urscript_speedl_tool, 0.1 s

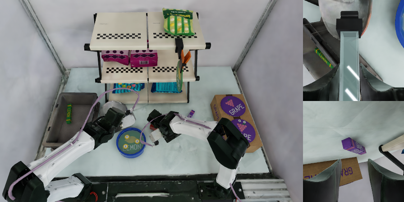R 146 862 433, 24 88 40, -52 -23 82, 43. L -206 790 401, -6 75 66, 44 62 -66, 28. Camera 925, 1 83 56, 100 -1 0

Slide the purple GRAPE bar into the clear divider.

speedl(in_tool([-0.030, -0.020, 0.029, 0.07, -0.02, -0.58]), a=5) # right
rq_move(123) # right
speedl(in_tool([0.062, 0.093, 0.054, 0.11, 0.50, -0.35]), a=5) # left
rq_move(255) # left
